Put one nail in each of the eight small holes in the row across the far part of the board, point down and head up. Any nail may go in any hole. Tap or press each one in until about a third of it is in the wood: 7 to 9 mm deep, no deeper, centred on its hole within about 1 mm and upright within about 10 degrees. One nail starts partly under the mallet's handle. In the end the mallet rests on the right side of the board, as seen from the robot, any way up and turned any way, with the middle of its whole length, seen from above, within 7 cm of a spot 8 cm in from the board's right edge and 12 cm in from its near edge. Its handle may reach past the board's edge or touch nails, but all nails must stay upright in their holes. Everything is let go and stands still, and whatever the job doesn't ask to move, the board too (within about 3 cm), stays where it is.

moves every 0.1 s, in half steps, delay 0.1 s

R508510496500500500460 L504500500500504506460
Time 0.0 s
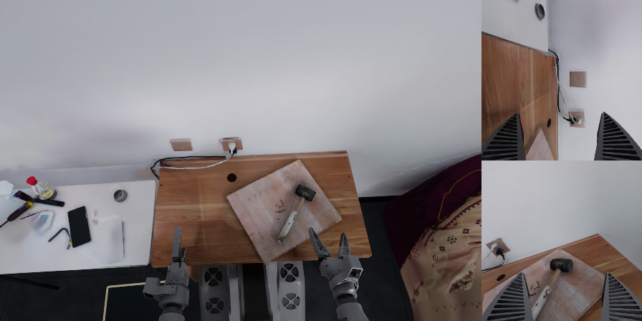C563 R578781323497537593595529492118e621728171 L447779319496537593501407537119e468744154

R515522491500500500460 L508502502501510510460
R531544482500500500460 L528506507503518520460e426496492
R542562472500500500460e456494462 L547510513503524526484e416500498
R552572469498502500460e448500457 L565516515500528532494
R560572469498504500469 L579518520502530532500
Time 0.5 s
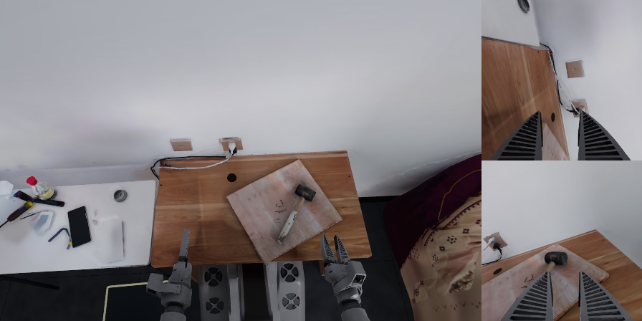C563 R583791319495537593596529493035e617726167 L453781321502535594520408534058e458744154

R549558475500504500485 L593516525504530532500
R539550478500502500495 L595518527502530532500
R527534485e467514484 L595518527502530532500e456548544
R519524489e463516482 L595518527504530532500
R512516493 L595518527504528532500
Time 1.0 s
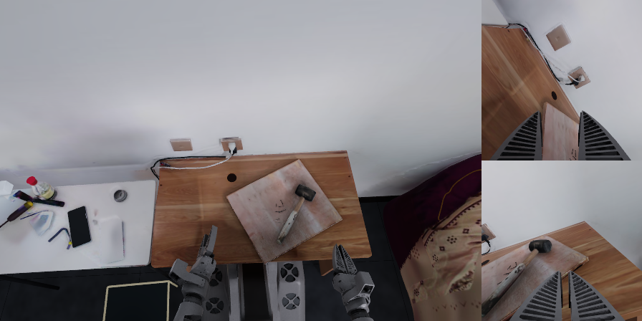C563 R593803313496537593595529492011e610728162 L475785327515536592553418523059e449754162

R504508496 L595520529502528532500
R498504498 L595520531502528530500
R498504500e474510491 L595518531504528530500
R498504500e469514488 L595518531504528532500
L592518533504528532500
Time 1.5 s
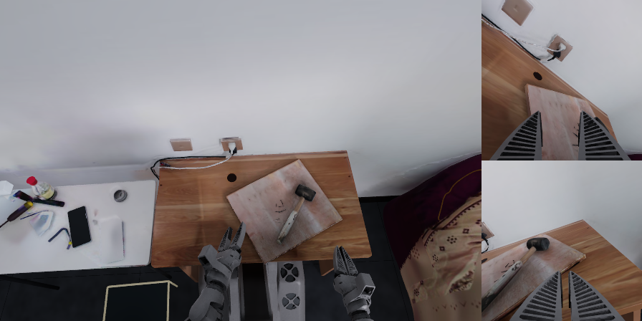C563 R593805313497538593595529492011e606729161 L500791333527540588576436506059e442768179

R500496502 L590518535504526532500
L590518537504526532500
Re470512490 L590516537504526532500
Re466512490 L588516539506526532500
L588516541506526530500
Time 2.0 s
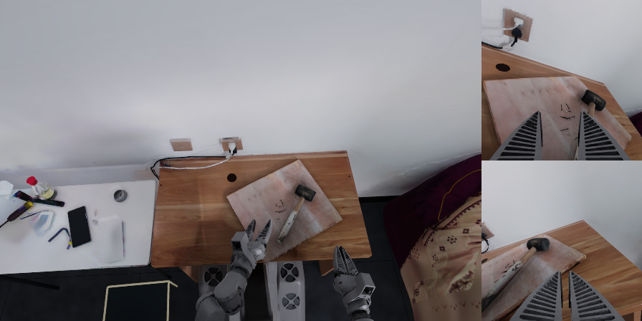C563 R593805313497537593595529492011e602731160 L525797340535547581590459485059e443780206

L586518541504526532500
L584518542504526532500
Re468512492 L584516542506526532500
Re464512492 L574514542506524530500
L564512539505522526500
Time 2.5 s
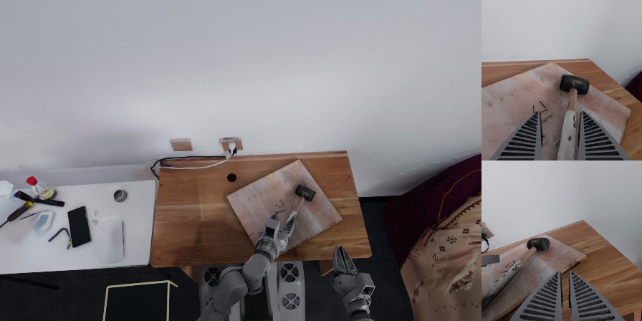C563 R593805313497537593595529492011e599732159 L548804347540555573591485462059e451783235

L548510535503518522500
L541510528503516520500
Re470510494 L529508524503510514500e507478562
Re466512494 L517506521504506508500e498482546
L507502514
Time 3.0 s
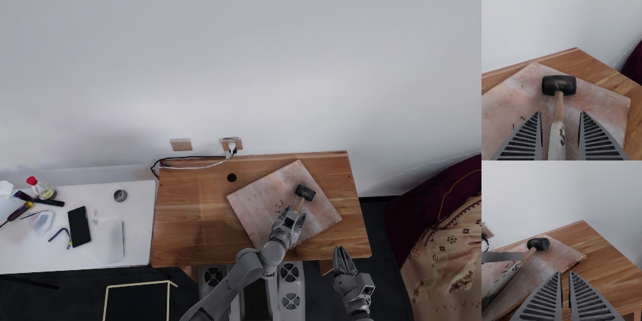C563 R593805313497537593595529492011e596733158 L559808353540560569586500450059e457779254

L504500506
hold
hold
hold
hold
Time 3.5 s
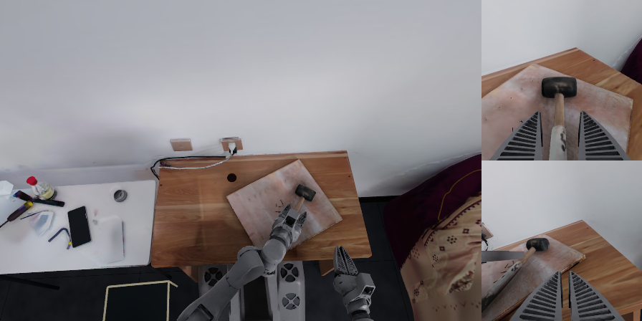C563 R594805313497537593595529492011e594734157 L559808354540560569586501449059e456778257

hold
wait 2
L503508510
L509516520500502500500
L512524533
L512526537
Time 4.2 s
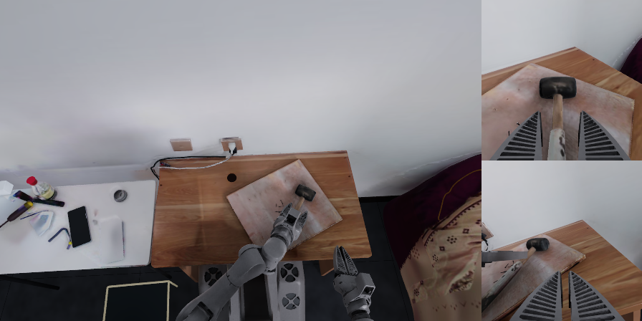C563 R594805313497537593595529492011e593734157 L561811357541560569585501448059e456777259

L512522531e496482534
L511516525e496484530
L507512524
L507512516
L507508512
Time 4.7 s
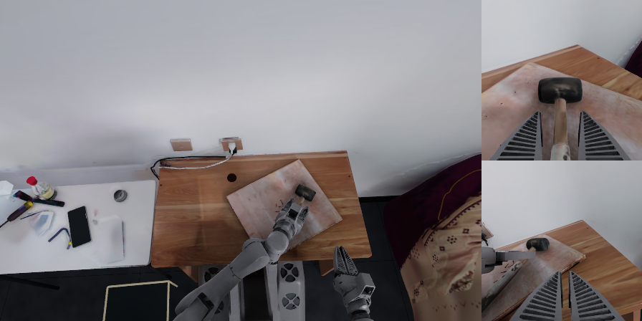C563 R594805313497537593595529492011e593734157 L564816363541560569586501448059e456774265

L507504510
L506500506
L506500504
L506502506
L506504506
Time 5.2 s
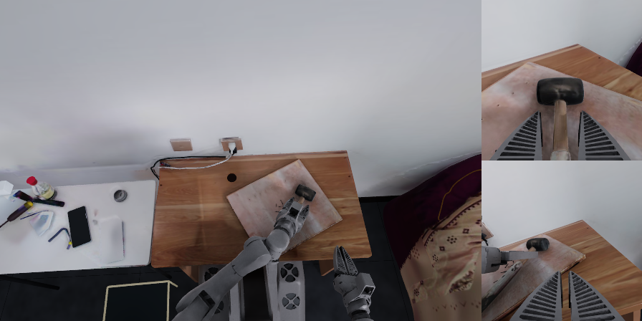C563 R594805313497537593595529492011e593734157 L565818365541560569586501448059e456773266

L506504508
L506502506
L504498504
hold
hold
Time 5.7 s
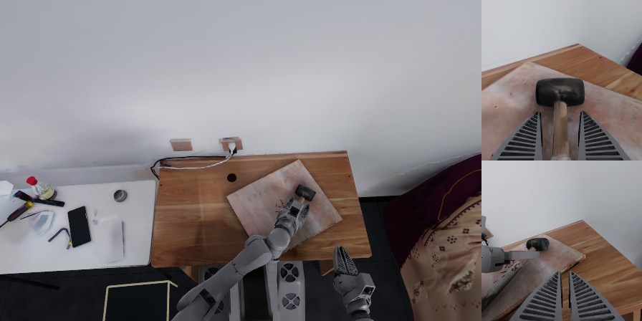C563 R594805313497537593595529492011e593734157 L566819366541560569586501448059e457773267

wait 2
L500500500500502500460
L500500500500502500460
L498500500500500500460
L500500498498500500479
L500500498500500500479
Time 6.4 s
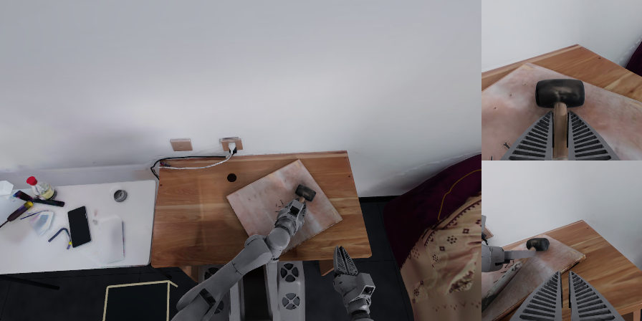C563 R594805313497537593595529492011e593734157 L566818366541560569585501448021e457772267

L500502498500500500479
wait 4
L502488500
L504476500
L520462505498496500490
L533450514500490500490
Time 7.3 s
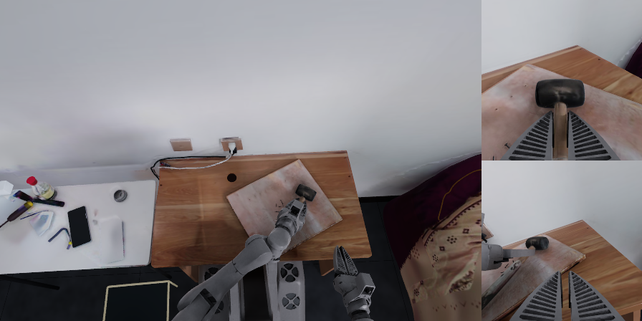C563 R594805313497537593595529492011e593734157 L566816366540560569586502449021e459772267

L551466515500486498490
L553488515500486498490
L541492514500490500490
L529500514500492500490
L521508513502494500490
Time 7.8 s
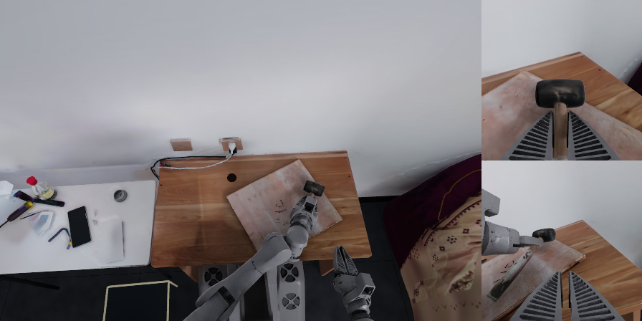C563 R594805313497537593595529492011e593734157 L575813369533561572590501457021e472770269

L518510509502494500490
L511506511
L508504508
L504504506
L502504506
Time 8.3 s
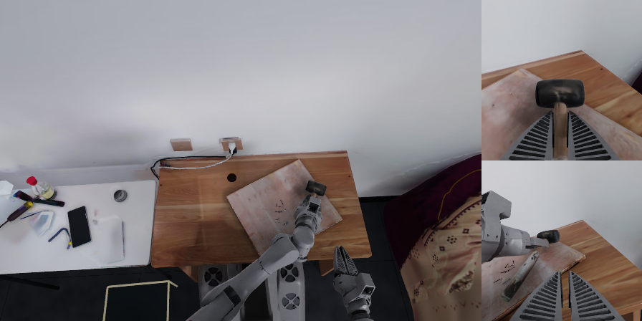C563 R594805313497537593595529492011e593734157 L579816370530561573592501461021e477768269

L502504506
L500502506
L500502506
L500502506
L498502504
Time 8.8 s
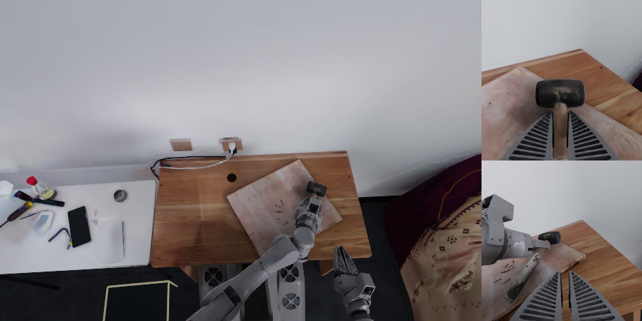C563 R594805313497537593595529492011e593734157 L579818370531561573592501461021e477768269

L498500504
L498500504
L498500504
L498498504
L498498504
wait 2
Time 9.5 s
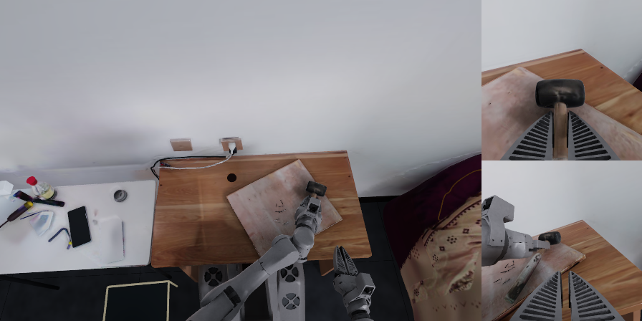C563 R594805313497537593595529492011e593734157 L579818371531561573592501461021e477768269

hold
L500498502500500500523
L500498502500500500523
L498490498500500500520
L496482492
L493468482
L491458472
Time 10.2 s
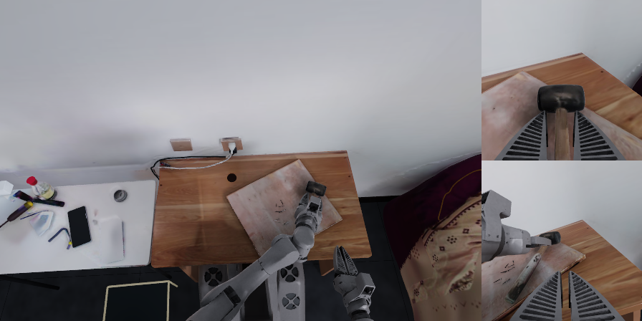C563 R594805313497537593595529492011e593734157 L578814371530560574592502461041e477769269

L494458468
L496462468
L499482478
L503498486
L502506492
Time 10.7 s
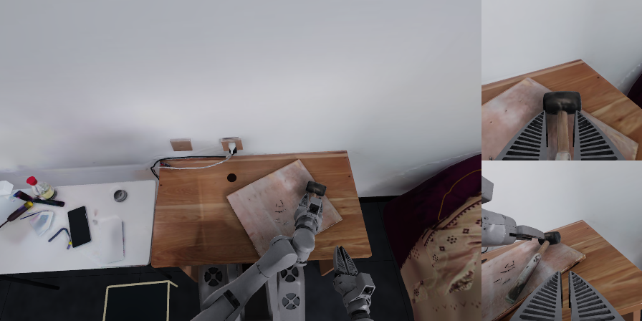C563 R594805313497537593595529492011e593734157 L576805367530560574592502461041e477770266

L502506492
L504506492
L504506492
L502504494
L500504496
hold
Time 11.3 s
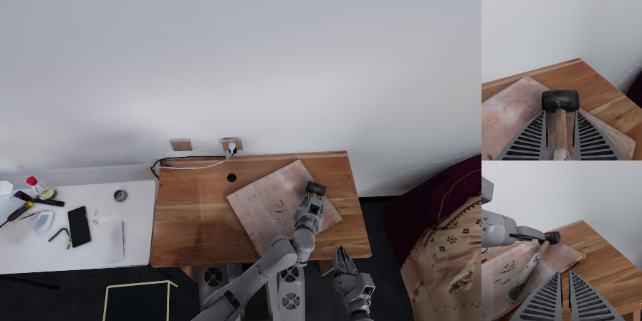C563 R594805313497537593595529492011e593734157 L577806366530560574592502461041e477770266

hold
hold
L492490500502496498470
L484480499502492498470
L458484500504488498487
L436492497506486498500
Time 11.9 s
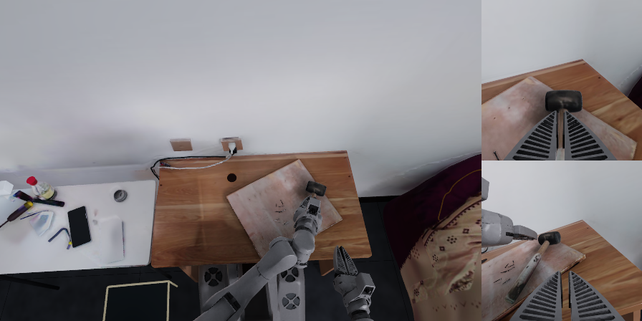C563 R594805313497537593595529492011e593734157 L574803365528560575593501464009e477772264

L442502499506488500500e493526452
L442512501504486500500e495526448
L442522491502488498500
L430522494504486498500
L444514501506488500500
